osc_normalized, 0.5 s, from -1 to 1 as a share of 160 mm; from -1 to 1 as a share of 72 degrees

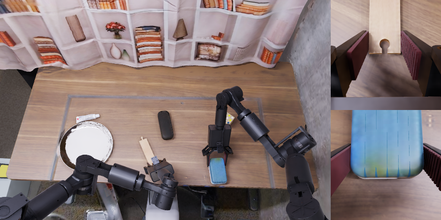R 367 -267 24, -50 -4 -87, -8 100 0, 73. L 366 35 21, 45 21 -87, 42 -91 0, 39. Camera -41 -15 1340, 47 0 -88, 1 -100 1

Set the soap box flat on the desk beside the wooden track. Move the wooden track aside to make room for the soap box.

[-0.001, 0.003, 0.057, 0.000, 0.000, 0.000, -0.53, 0.000, 0.002, 0.058, 0.000, -0.001, -0.004, 0.25]
